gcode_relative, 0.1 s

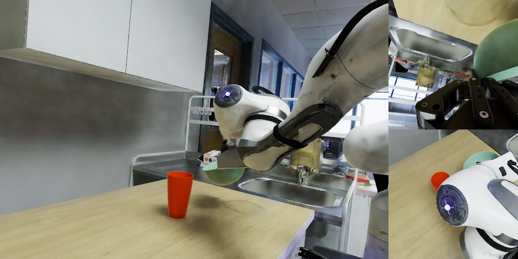R 416 -96 183, 19 -82 -54, 93 32 -16, 7. Camera 81 736 307, 55 -84 -4, -83 -55 8

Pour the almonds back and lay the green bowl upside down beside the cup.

G91 G1 X5.1 Y6.9 Z8.2 A-1.3 B2.4 C2.9 S0.0
